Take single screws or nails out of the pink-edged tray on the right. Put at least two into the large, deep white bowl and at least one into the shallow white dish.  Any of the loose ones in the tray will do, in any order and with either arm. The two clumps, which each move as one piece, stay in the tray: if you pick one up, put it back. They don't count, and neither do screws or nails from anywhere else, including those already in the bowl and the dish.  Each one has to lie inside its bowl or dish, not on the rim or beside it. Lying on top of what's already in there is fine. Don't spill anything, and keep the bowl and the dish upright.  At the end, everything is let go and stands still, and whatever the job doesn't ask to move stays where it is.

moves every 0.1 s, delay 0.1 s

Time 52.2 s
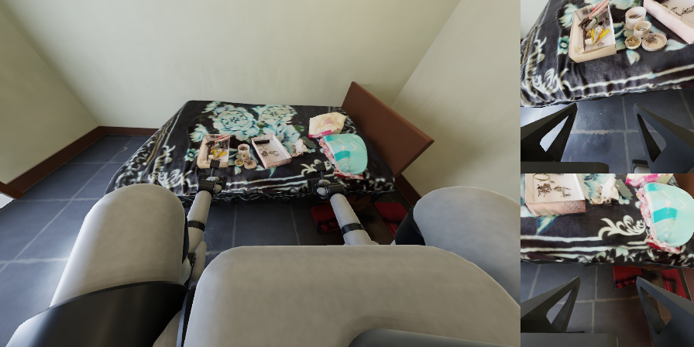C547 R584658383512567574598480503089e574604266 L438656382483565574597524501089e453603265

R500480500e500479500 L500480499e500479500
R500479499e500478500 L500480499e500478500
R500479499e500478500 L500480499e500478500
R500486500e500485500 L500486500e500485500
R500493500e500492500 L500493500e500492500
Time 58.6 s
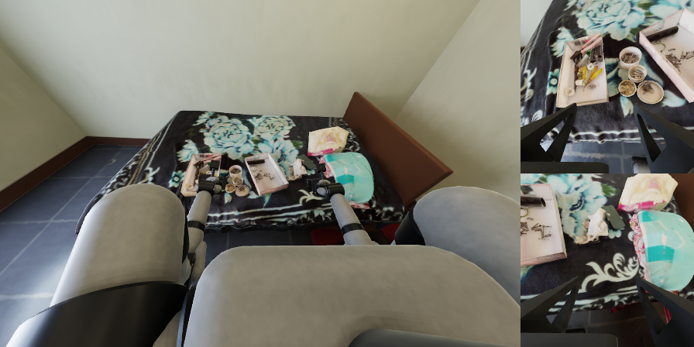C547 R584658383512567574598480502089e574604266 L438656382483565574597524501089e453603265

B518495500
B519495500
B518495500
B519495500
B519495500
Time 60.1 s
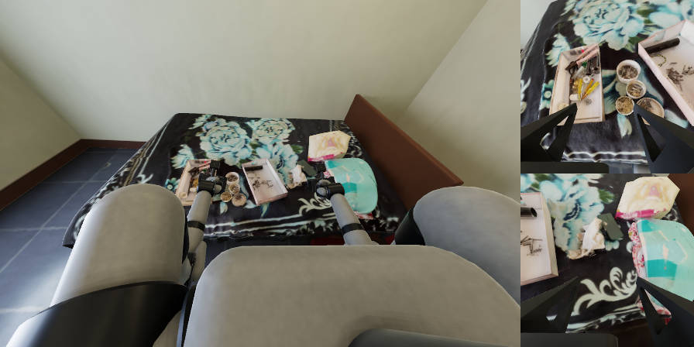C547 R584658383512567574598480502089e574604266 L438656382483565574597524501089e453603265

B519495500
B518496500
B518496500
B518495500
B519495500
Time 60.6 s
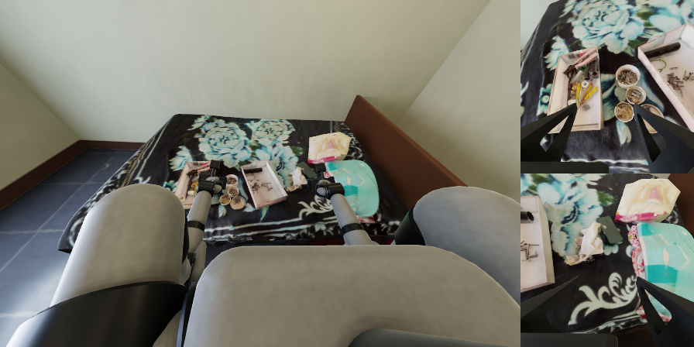C547 R584658383512567574598480502089e574604266 L438656382483565574597524501089e453603266

B519495500
B519495500
B519495500
B518495500
B518495500
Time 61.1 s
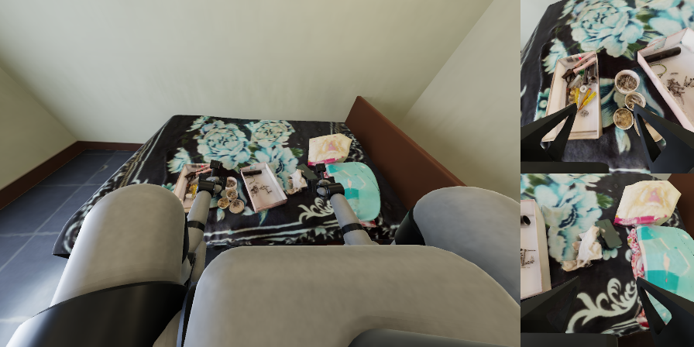C547 R584658383512567574598480502089e574604266 L438656382483565574597524501089e453603265

B518495500
B519495500
B519495500
B519495500
B519495500
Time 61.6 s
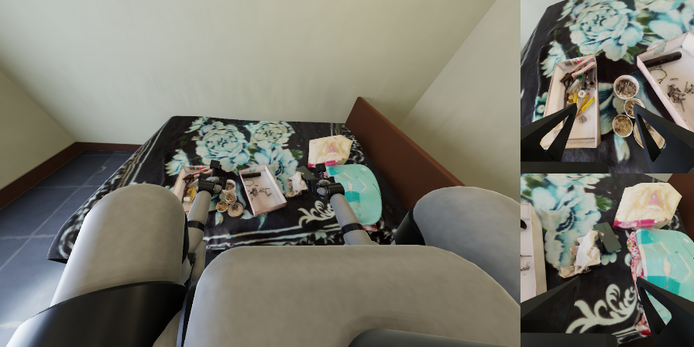C547 R584658383512567574598480502089e574604266 L438656382483565574597524501089e453603265

B519495500
B519495500
B518495500
B518495500
B518495500
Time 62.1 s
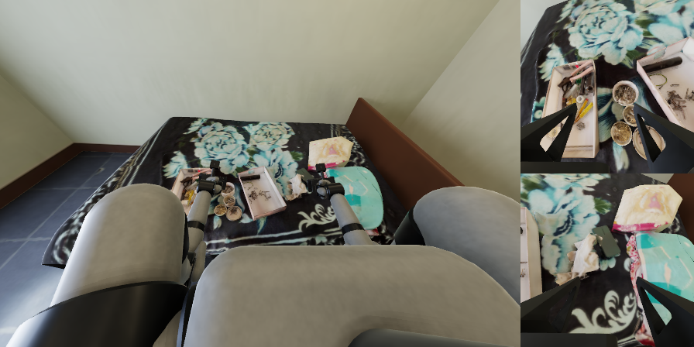C547 R584658383512567574598480502089e574604266 L438656382483565574597524501089e453603266

B519496500
B519496500
B519496500
B519495500
B518495500
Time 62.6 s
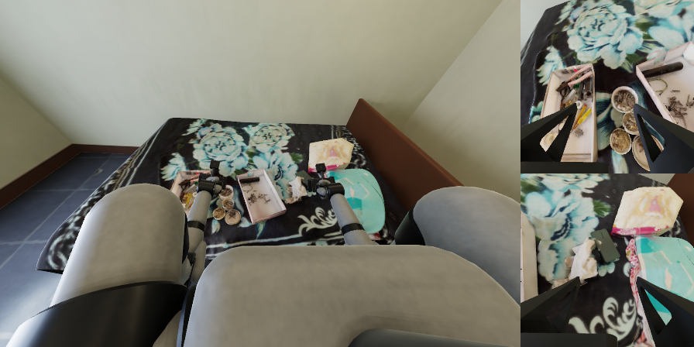C547 R584658383512567574598480502089e574604266 L438656382483565574597524501089e453603265

B518495500
B518495500
B519495500
B519495500
B519495500
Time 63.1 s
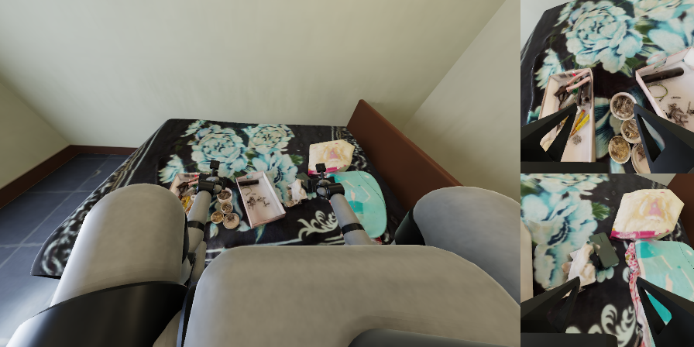C547 R584658383512567574598480502089e574604266 L438656382483565574597524501089e453603265

B519495500
B519495500
B519495500
B518495500
B518495500
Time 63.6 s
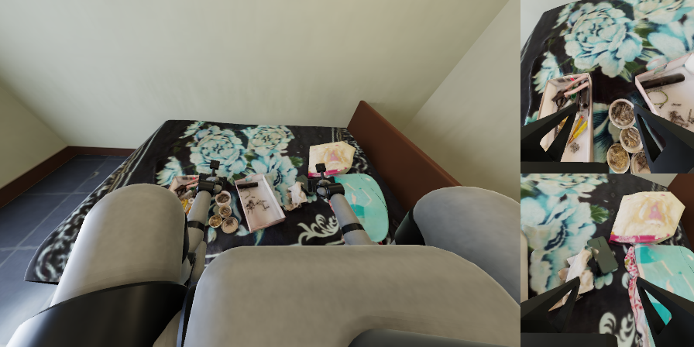C547 R584658383512567574598480502089e574604266 L438656382483565574597524501089e453603265

B518495500
B518495500
B519495500
B519495500
B519495500
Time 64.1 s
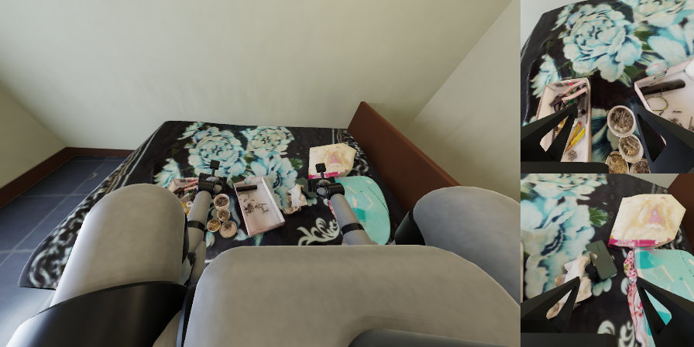C547 R584658383512567574598480502089e574604266 L438656382483565574597524501089e453603265

B519495500
B519495500
B518495500
B518495500
B518495500
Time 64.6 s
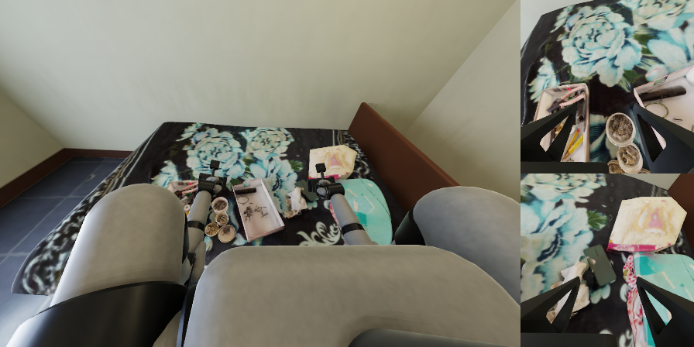C547 R584658383512567574598480502089e574604266 L438656382483565574597524501089e453603265

B518495500
B519496500
B519496500
B519495500
B519495500
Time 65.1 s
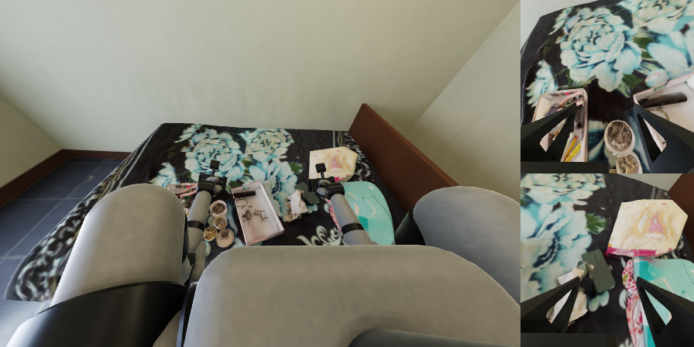C547 R584658383512567574598480502089e574604266 L438656382483565574597524501089e453603265

B519495500
B519495500
B518495500
B518495500
B518495500
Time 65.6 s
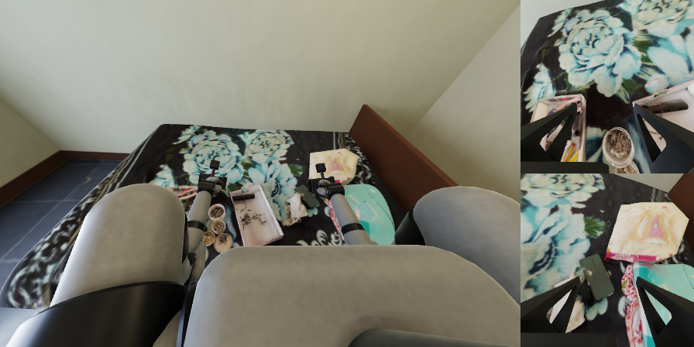C547 R584658383512567574598480502089e574604266 L438656382483565574597524501089e453603266

B519495500
B519495500
B519495500
B519495500
B518495500
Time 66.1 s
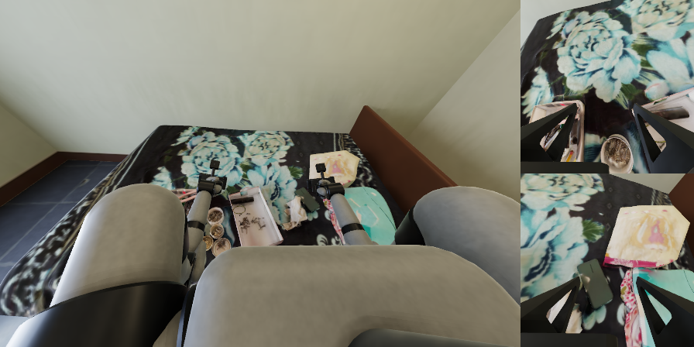C547 R584658383512567574598480502089e574604266 L438656382483565574597524501089e453603265

B518495500
B518495500
B519495500
B519496500
B519496500
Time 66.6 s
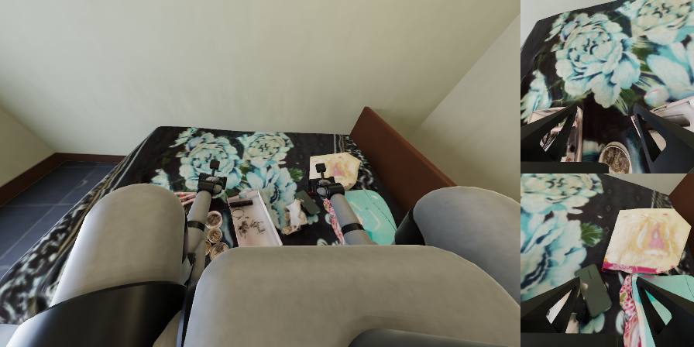C547 R584658383512567574598480502089e574604266 L438656382483565574597524501089e453603265

B519495500
B518495500
B518495500
B518495500
B519495500
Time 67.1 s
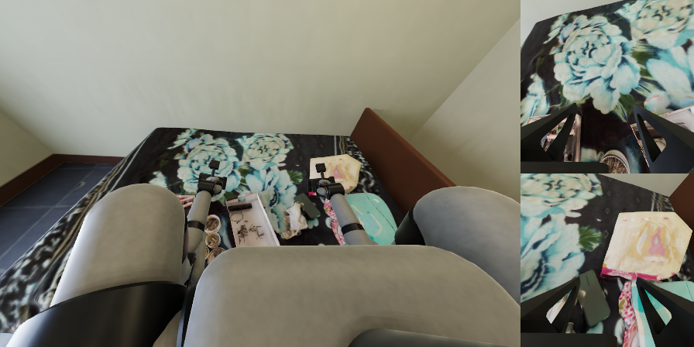C547 R584658383512567574598480502089e574604266 L438656382483565574597524501089e453603266

B519495500
B519495500
B519495500
B519495500
B519495500
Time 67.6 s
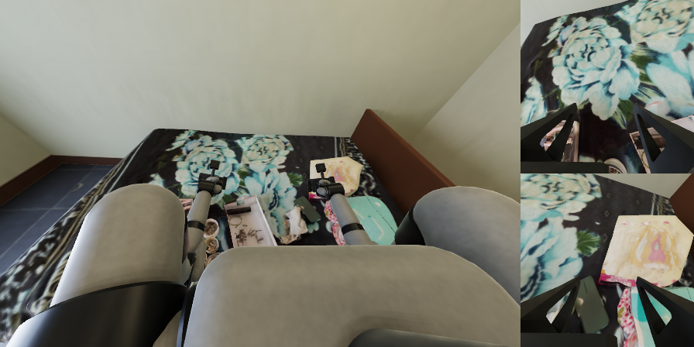C547 R584658383512567574598480502089e574604266 L438656382483565574597524501089e453603265

B518495500
B518495500
B513496500
B509498500
hold
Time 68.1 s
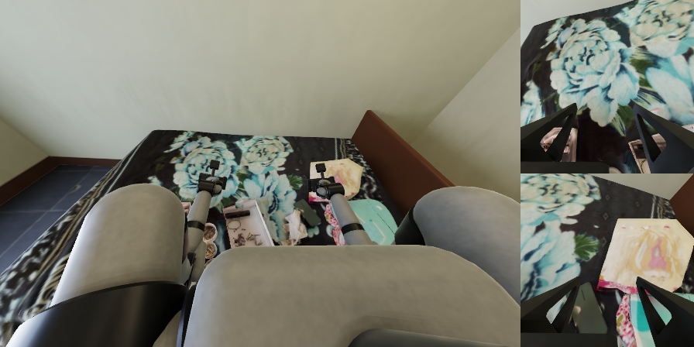C547 R584658383512567574598480502089e574604266 L438656382483565574597524501089e453603265

hold
hold
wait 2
L506503491497505501500
L512507482493510503500
L520514469489516505500
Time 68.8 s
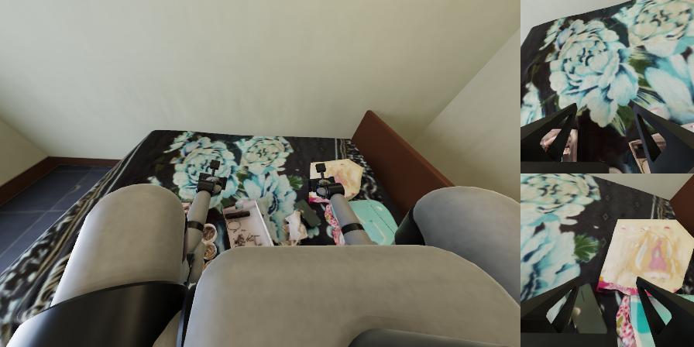C547 R584658383512567574598480502089e574604266 L440656381486566573597525497089e451603264

L523519461486520506500
L522519457485521507500
L519517458486520508500
L520516460486521508500
L521518459486521507500
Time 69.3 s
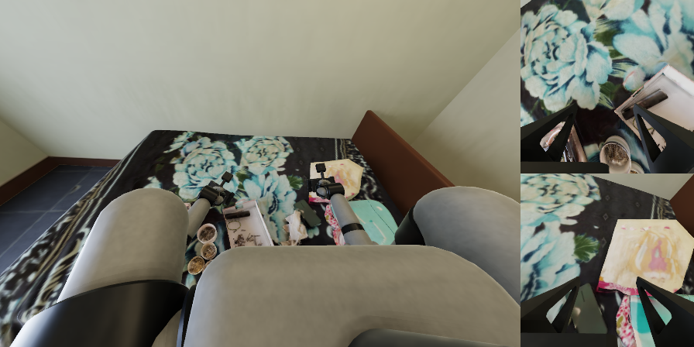C547 R584658383512567574598480502089e574604266 L454665363502581558586528458089e439598257

L519515461486521507500
L519510465487521508500
L519510466487521508500
L519511466488520507500
L518511467488520507500
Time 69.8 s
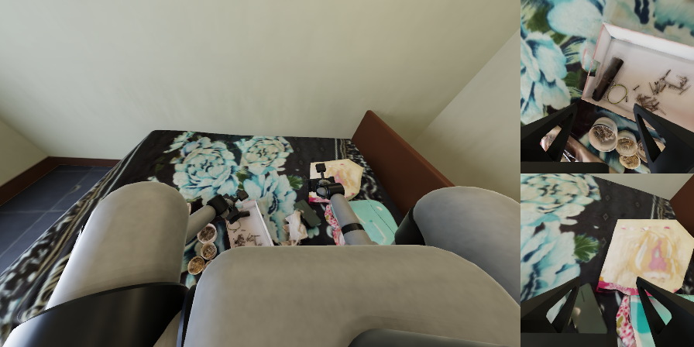C547 R584658383512567574598480502089e574604266 L468674342511594533560520422089e431590259

L517512466487520508500
L515510471489517507500
L513507478491515506500
L513505483492513504500
L513504485494511503500
